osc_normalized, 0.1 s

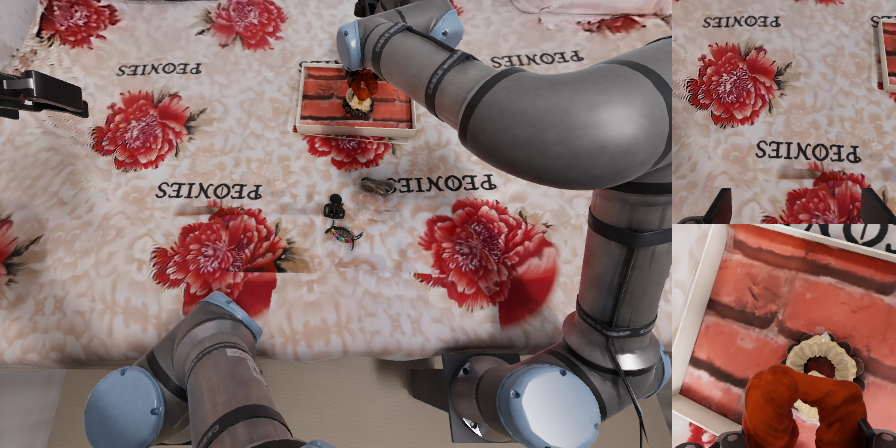R 739 -68 110, 6 27 -96, 30 -92 -24, 62. L 370 374 419, 47 2 -88, 2 -100 -1, 88. Camera 60 1 763, 39 0 -92, -1 -100 0

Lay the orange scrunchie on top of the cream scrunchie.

[0.019, 0.005, -0.015, 0.000, 0.000, 0.000, -0.15, 0.000, 0.000, 0.000, 0.000, 0.000, 0.000, -1.00]
